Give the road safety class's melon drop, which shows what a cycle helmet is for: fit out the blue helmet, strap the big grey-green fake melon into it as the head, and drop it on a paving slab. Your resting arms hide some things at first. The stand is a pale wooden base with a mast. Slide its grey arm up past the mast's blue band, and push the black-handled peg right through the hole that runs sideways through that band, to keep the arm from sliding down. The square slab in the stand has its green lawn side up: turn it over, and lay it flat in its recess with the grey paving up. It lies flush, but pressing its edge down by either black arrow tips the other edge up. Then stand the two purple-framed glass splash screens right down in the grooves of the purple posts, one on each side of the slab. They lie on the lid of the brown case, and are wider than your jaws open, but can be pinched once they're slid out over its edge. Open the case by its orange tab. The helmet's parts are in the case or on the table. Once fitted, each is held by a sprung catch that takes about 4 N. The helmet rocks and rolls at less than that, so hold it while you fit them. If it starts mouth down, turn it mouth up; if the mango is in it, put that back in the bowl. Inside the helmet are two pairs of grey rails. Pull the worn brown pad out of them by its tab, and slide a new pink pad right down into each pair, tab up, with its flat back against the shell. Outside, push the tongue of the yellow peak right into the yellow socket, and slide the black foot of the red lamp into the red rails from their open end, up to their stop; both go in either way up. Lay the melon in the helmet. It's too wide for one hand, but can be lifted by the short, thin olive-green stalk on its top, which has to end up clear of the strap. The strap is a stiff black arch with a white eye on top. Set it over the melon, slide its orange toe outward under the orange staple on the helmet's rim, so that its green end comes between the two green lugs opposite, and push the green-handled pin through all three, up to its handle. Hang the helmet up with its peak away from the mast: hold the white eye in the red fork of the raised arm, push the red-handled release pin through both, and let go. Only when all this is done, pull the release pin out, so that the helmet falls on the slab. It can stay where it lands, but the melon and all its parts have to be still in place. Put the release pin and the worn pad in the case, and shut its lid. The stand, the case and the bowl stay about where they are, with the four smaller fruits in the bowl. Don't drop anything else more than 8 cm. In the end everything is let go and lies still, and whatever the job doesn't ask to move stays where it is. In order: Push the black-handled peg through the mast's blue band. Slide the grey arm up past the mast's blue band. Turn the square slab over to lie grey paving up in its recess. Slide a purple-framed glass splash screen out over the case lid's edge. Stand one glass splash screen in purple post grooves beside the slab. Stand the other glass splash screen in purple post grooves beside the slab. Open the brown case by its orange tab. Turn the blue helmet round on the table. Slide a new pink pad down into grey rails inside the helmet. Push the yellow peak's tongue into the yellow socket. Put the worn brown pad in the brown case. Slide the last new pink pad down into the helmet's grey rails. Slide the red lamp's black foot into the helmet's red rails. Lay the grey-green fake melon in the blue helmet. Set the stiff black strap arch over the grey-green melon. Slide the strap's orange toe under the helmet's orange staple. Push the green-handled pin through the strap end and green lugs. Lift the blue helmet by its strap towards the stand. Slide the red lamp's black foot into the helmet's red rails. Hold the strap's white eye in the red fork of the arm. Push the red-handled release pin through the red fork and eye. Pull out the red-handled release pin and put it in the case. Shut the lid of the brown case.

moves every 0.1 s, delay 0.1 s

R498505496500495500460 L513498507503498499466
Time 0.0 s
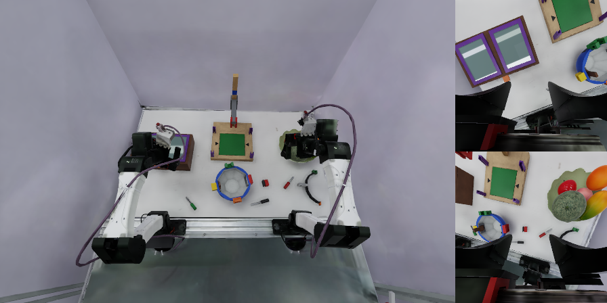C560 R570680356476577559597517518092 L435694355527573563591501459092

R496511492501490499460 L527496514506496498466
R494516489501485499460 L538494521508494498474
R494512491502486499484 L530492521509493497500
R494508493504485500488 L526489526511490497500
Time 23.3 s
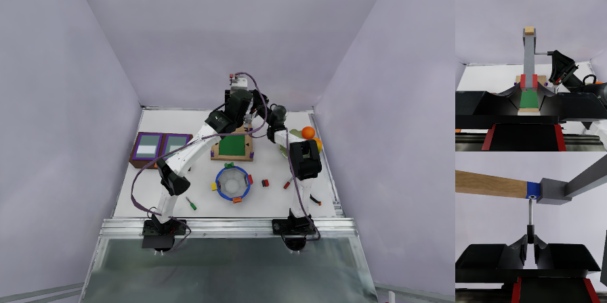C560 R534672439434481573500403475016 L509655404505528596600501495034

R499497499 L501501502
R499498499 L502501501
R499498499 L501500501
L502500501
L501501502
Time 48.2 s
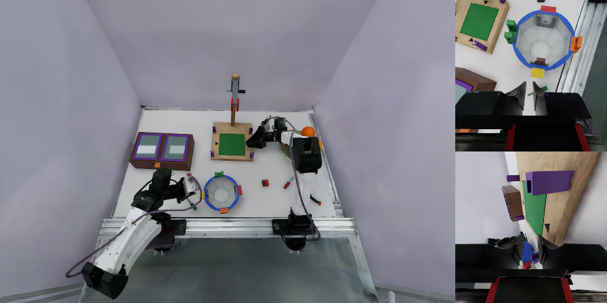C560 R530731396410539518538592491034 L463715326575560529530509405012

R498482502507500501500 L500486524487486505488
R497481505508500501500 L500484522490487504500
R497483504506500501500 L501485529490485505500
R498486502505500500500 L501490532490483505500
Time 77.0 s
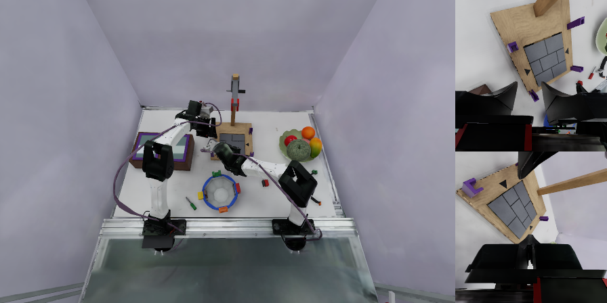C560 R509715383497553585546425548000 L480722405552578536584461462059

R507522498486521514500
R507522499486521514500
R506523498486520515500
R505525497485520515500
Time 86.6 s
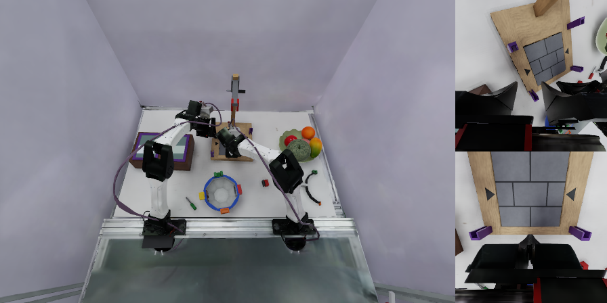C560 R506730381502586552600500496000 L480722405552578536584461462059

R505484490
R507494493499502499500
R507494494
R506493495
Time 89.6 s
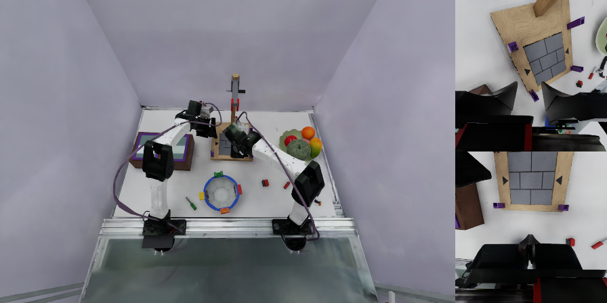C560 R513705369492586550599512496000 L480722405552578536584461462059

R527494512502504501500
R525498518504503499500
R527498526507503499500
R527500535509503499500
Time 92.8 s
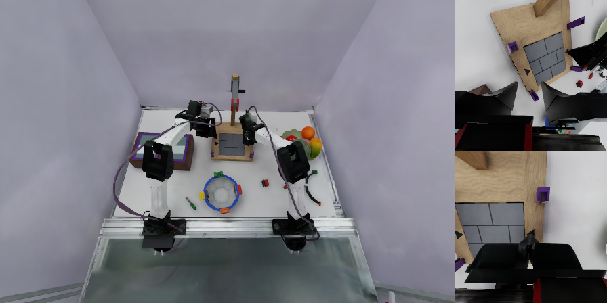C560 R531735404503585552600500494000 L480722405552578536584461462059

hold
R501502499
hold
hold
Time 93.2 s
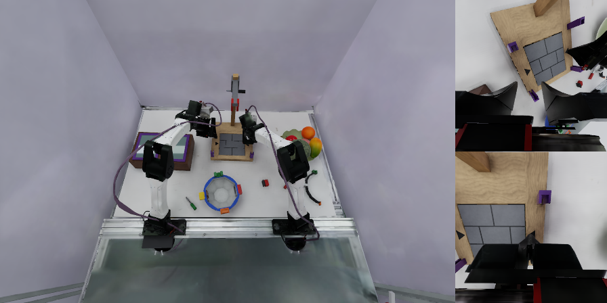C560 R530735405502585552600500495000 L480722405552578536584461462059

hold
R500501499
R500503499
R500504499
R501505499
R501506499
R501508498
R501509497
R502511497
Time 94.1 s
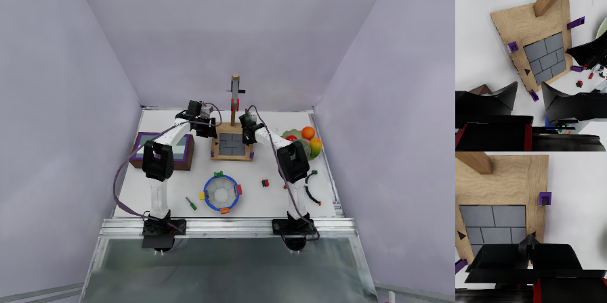C560 R530735406502585553600501495000 L480722405552578536584461462059

R502512496
R502513495
R503513494
R503514494
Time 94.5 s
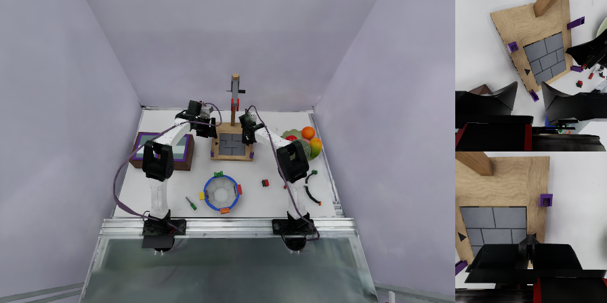C560 R530735406502584554600501495000 L480722405552578536584461462059

R503513494
R503511494
R503510494
R503510493
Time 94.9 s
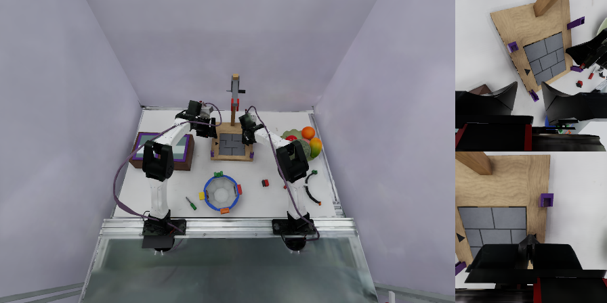C560 R530736406502584554600501495000 L480722405552578536584461462059

R503508494
R500500500500500500500
hold
R500499500
R500498499
R500497499
R500497498
R500496498
R500495497
R500494497
R500493497
R500493497
R503483494 L485495501500498502491
R506472492 L471490503500496504491
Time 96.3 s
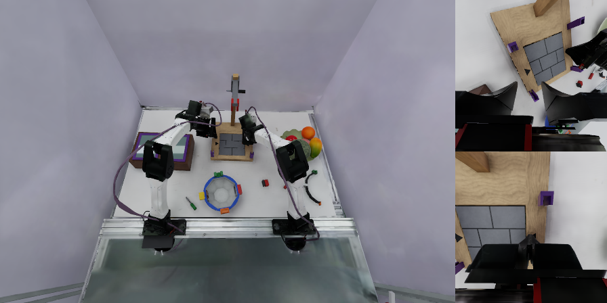C560 R530737406502585553600501495000 L480722405552578536584461462058

R508462490 L459485504500495505492
R514454486500500500540 L450480506501494507500
R518447485502500501540 L448475507503494508500
R520447484502499501540 L450474505504495508500
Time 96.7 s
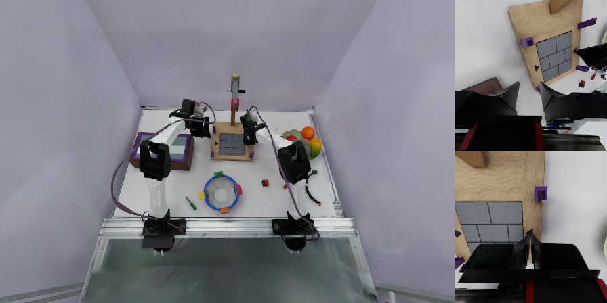C560 R532733403503586552600500494022 L470722406547581536588463469050

R522451480501499501522 L451475503504496509500
R522457478500499500519 L450475503505496509500
R521462476499499500511 L449475504505496509500
R515472480 L448478504505496509500
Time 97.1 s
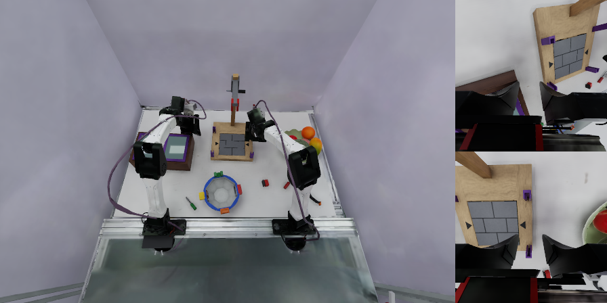C560 R538721400503584554600501493059 L456720408540583538591468474050

R508480485 L447480504505496510500
R503487490 L446483503504495510500
R501491491 L447483503504495510500
R501491492 L448483504504496510500
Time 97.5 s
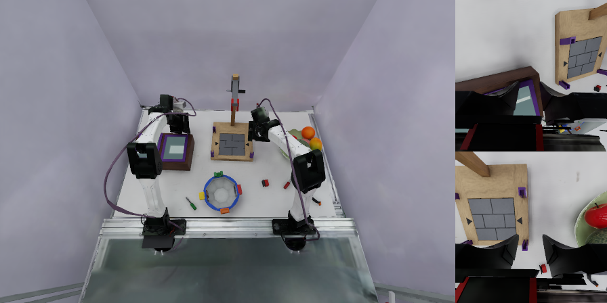C560 R541717398503584554600501493060 L441718409532585541595475480050

R501491493 L449484504504496510500
R501490494 L448487504504496510500
R500490496 L447491503503496510500
R500493498 L448494503502496510500
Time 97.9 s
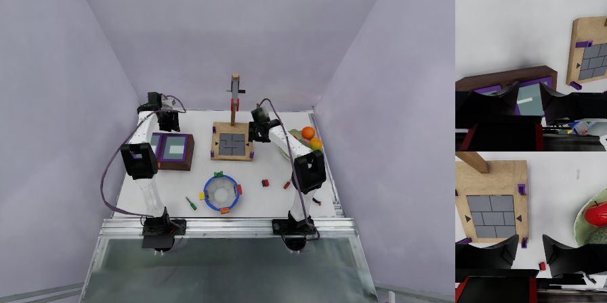C560 R541716396502585553600501494060 L427715411523586546597482485050

R500497500 L447495504501495510500
L448498505500495510500
R499503501 L451502504499496510500
R499502501 L463505500498497508500
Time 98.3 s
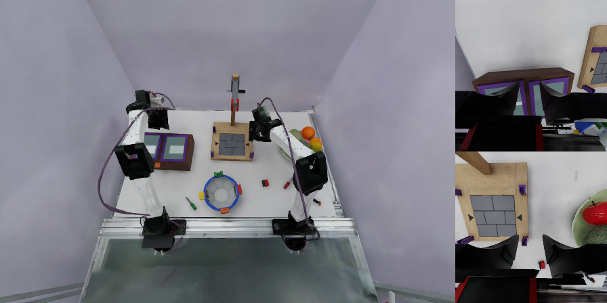C560 R541714396502584554600501495060 L410713414513586550599490491050

R499502501 L468504499498498507500
R499502501 L473502500499498506500
R499502501 L474500502499498506500
R499502501 L475501501499498506500
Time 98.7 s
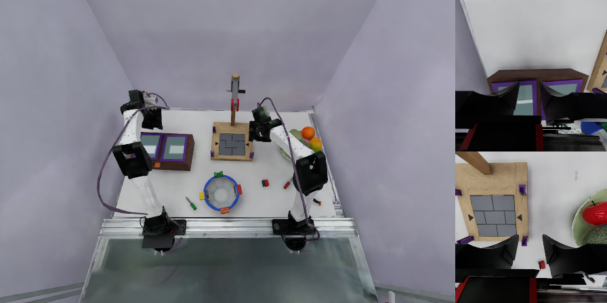C560 R541714396502584554600501495060 L403713414508587549600494494050

R500502501 L477502500499498505500
R500502501 L481502499499499505500
R500502501 L483502499499499504500
R500502501 L483501500499499504500
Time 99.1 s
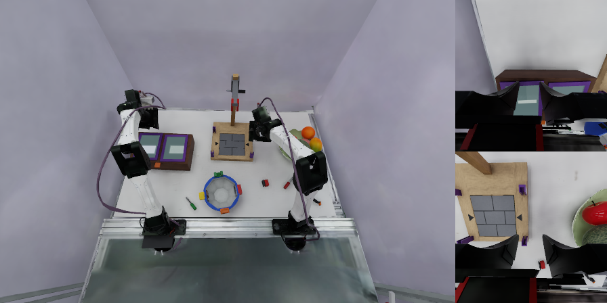C560 R541714396502584554600501495060 L399714414505587550600497495050

R500502501 L483501501499499504500
R500502501 L483501500499499504500
R499502501 L487502499499499503500
R500502501 L490502499499500503500
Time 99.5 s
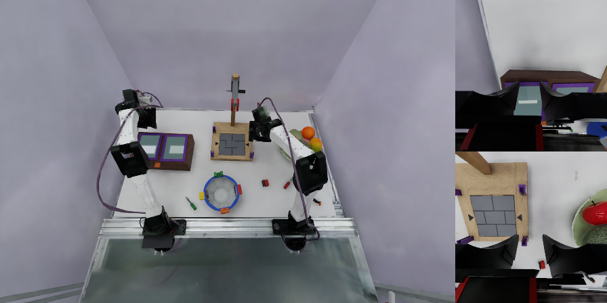C560 R541714396502584554600501495060 L396713415503587550600498496050

R500502501 L493502499
L493502499
L494502499
L494502499
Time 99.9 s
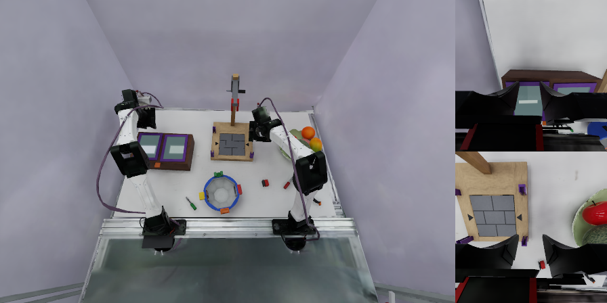C560 R541714396502585553600501495060 L395713415503587550600499496050

L494502499
L495502499
L497501500
hold
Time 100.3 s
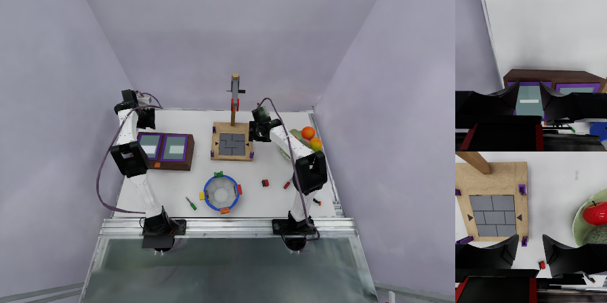C560 R541714396502585553600501495060 L394714415502587549600500496050

hold
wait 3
L500505504502500500500
L499510507503500501500
L499518505502500500500
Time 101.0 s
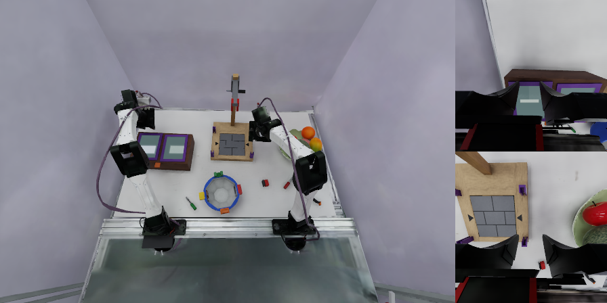C560 R541714396502584554600501495060 L393714415501587549600501496050

L500526501500500500500
L501522499
L500514501
L499507503
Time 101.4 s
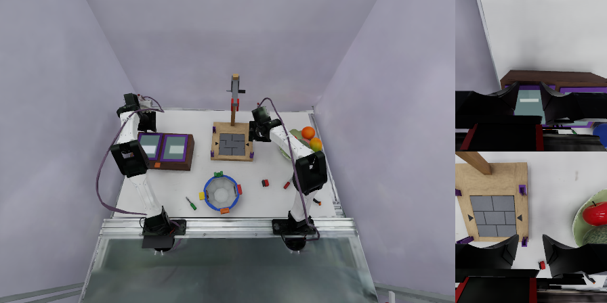C560 R541714396502584554600501495060 L394720414502588548600500496050

L499504505503500501500
L500505500
L500504495
L500504489
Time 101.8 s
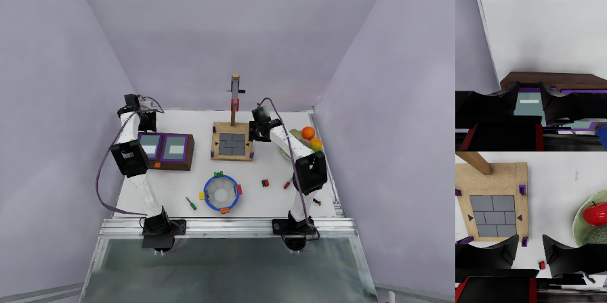C560 R541714396502584554600501495060 L393722415501587549600501496050

L499499485
L499499479
L499500474
L499500471
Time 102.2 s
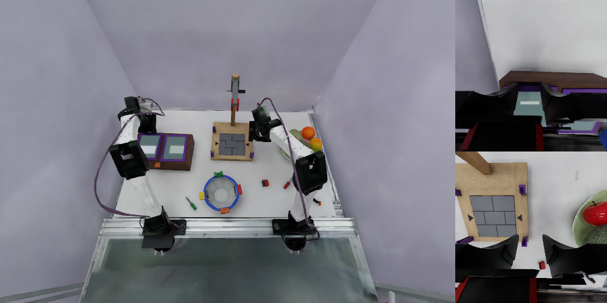C560 R541714396502584553600501495060 L393722412500586551600502496050

L500501470
L502503466496500498500
L504504463494500497500
L505505467494500497500
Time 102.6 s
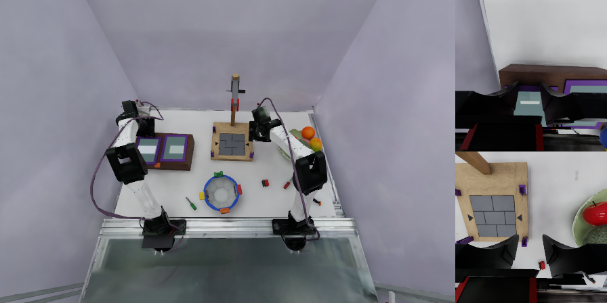C560 R541714396502584553600501495060 L392722406500586550600502497050

L505490480496501498500
L504476492499501499500
L504476495
L503479498
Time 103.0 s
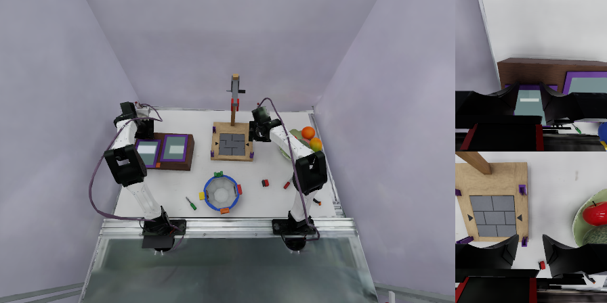C560 R541714396502584553600501495060 L392720403500588548600501497050

L503490496
L504494495
L503494497
L503493498
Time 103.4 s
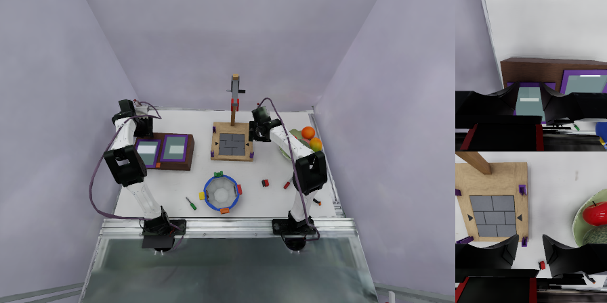C560 R541714396502584553600501495060 L392718403501588548600501497050

L502493499
L502493499
L502493500
L502493500
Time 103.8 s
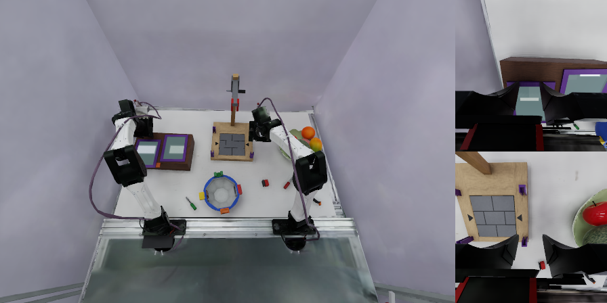C560 R541714396502584553600501495060 L392718402501588548600501497050

L502495500
L502498500
L502501500
L501503500
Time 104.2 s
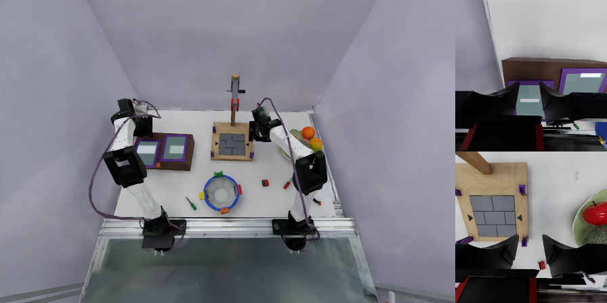C560 R541714396502584553600501495060 L392716403501587549600501497050

L501503500
L501503500
L501503499
L500503499
L500503499
L501503499
L500503499
L500503499
L500502500
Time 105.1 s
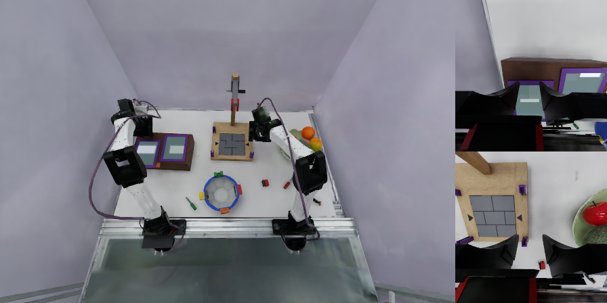C560 R541714396502584553600501495060 L393716402501587549600501496050

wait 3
L514500505
L529498509
L536498511
L545497513500500500500
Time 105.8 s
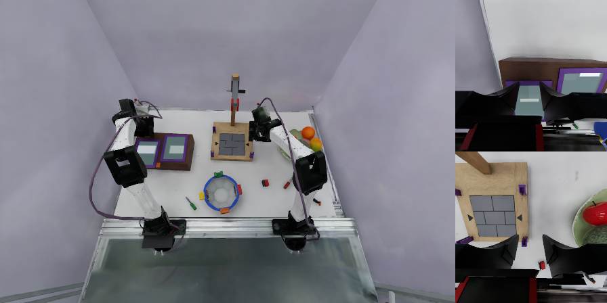C560 R541714396502584553600501495060 L396716403502587549600500495050

L544496513
L537496512501497501500
L536494514501496501500
L536493515501495501500
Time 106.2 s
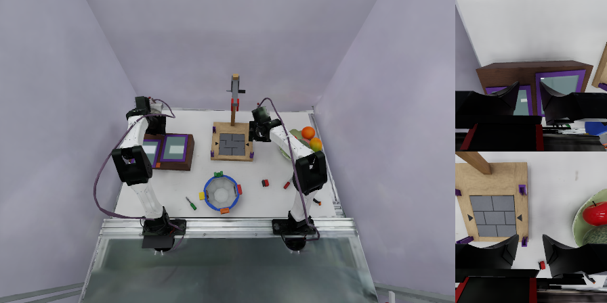C560 R541714396502584553600501495060 L411716406505588548600499490050

L534493516502495501500
L523495514501495501500
L518500511499495501500
L513503511499494502500
